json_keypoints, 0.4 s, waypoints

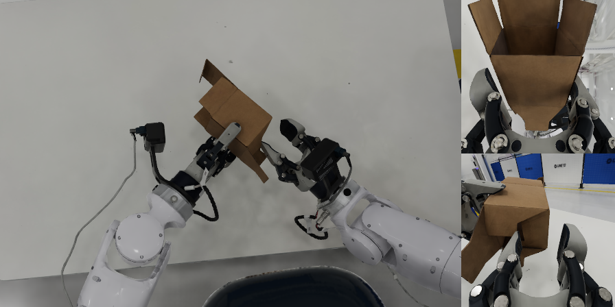R 474 -87 189, 80 59 8, 60 -79 -13, 50. L 484 -12 204, 66 -74 -14, 2 -17 99, 90. Camera 196 39 1297, 23 -4 -97, -17 -99 0
{"right": {"points": [378.3, -158.1, 179.8, 453.3, -59.0, 193.8, 495.3, -114.3, 184.5]}, "left": {"points": [405.1, 76.2, 220.3, 485.5, -21.4, 258.0, 483.3, -3.3, 149.8]}}

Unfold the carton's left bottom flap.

{"right": {"points": [375.9, -156.3, 173.9, 451.6, -57.8, 188.1, 493.3, -113.3, 178.6]}, "left": {"points": [404.8, 76.1, 219.6, 485.1, -17.9, 237.2, 483.4, -6.6, 168.8]}}
